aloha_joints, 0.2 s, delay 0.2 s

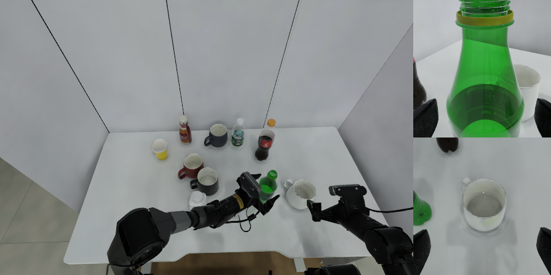R joints 5 34 -37 0 54 0, 185 -296 196, 69 4 -72, 5 -100 -1, 98. L joints -59 104 -55 0 -31 3, 265 -135 151, 49 -84 -24, -86 -51 -1, 88. Camera -63 68 844, 63 0 -78, -2 -100 -2
[-1.037, 1.814, -0.964, -0.008, -0.543, 0.048, 0.88, 0.081, 0.599, -0.648, -0.003, 0.938, 0.002, 0.99]

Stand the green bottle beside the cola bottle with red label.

[-1.036, 1.835, -0.988, -0.015, -0.517, 0.045, 0.84, 0.081, 0.598, -0.650, -0.003, 0.941, 0.002, 1.00]
